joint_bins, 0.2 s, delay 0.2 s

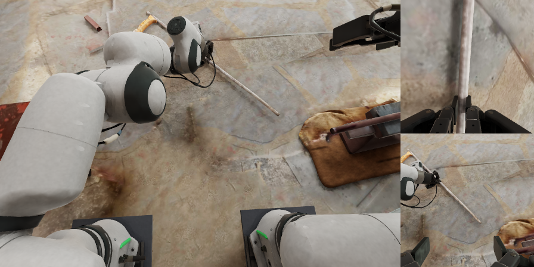R joints -2 -64 -10 -163 -6 127 -7, 349 -313 550, 48 1 -88, -1 -100 -1, 89. L joints -13 86 -18 -54 -2 164 -54, 760 -100 25, 32 -37 -87, 63 -60 49, 14. Camera 65 3 861, 36 -5 -93, -6 -100 3

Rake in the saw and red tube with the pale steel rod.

128 128 128 128 128 128 128 254 127 115 138 102 120 147 112 0
